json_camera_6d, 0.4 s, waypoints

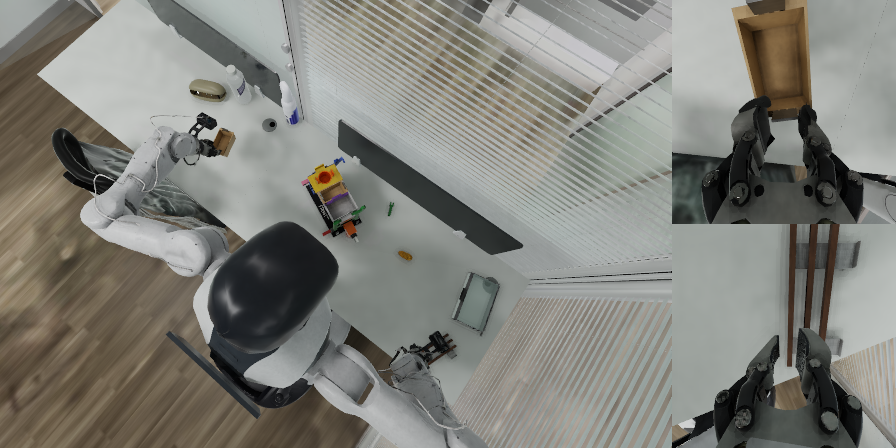R 331 490 1179, 44 9 89, 52 79 -33, 19. L -494 -300 1258, 20 -13 97, 88 46 -12, 29. Camera 1312, 1 -22 -98
{"right": {"position": [0.331, 0.490, 1.179], "rotation": [0.733, -0.609, -0.303, 0.516, 0.788, -0.335], "gripper": 0.019}, "left": {"position": [-0.494, -0.300, 1.258], "rotation": [0.430, -0.880, -0.203, 0.881, 0.458, -0.119], "gripper": 0.029}}

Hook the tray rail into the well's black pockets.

{"right": {"position": [0.331, 0.490, 1.179], "rotation": [0.733, -0.609, -0.302, 0.516, 0.788, -0.335], "gripper": 0.020}, "left": {"position": [-0.358, -0.244, 1.196], "rotation": [0.504, -0.835, -0.223, 0.812, 0.545, -0.208], "gripper": 0.000}}
